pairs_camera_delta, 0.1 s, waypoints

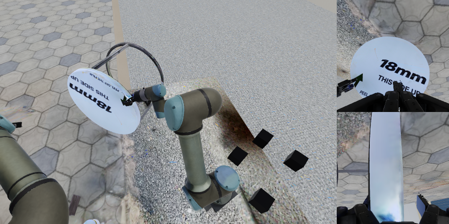R -283 -82 1144, -78 13 62, -41 63 -66, 71. L -658 56 736, 21 -9 97, -96 -22 19, 1. Camera 1321, 0 -63 -77

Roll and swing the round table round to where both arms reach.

R: position x=-4 y=+7 z=-8 rotation rx=+0.0 ry=+1.1 rz=+1.4 grip=-1 | L: position x=+0 y=+0 z=+0 rotation rx=+0.1 ry=+0.6 rz=+0.4 grip=-1
